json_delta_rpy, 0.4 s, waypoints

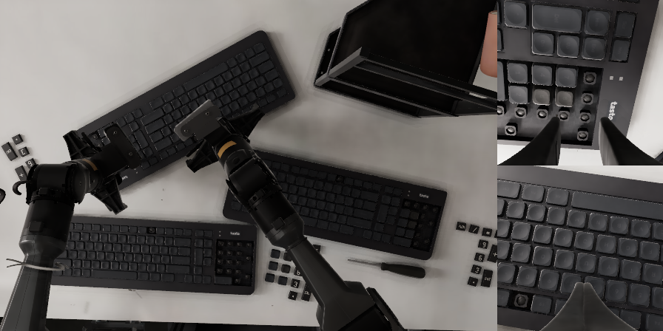R 469 93 46, 39 33 -86, 65 -76 1, 0. L 374 295 53, -1 1 -100, -83 -56 0, 30. Camera 470 14 872, -10 2 -99, 3 -100 -2

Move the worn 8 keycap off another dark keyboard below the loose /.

{"right": {"position": {"x": 17.4, "y": 7.9, "z": 1.0}, "rotation": {"roll": 2.5, "pitch": -1.6, "yaw": -1.9}}, "left": {"position": {"x": 9.6, "y": 1.0, "z": -9.3}, "rotation": {"roll": 0.1, "pitch": 0.0, "yaw": -4.9}, "grip": 0.31}}
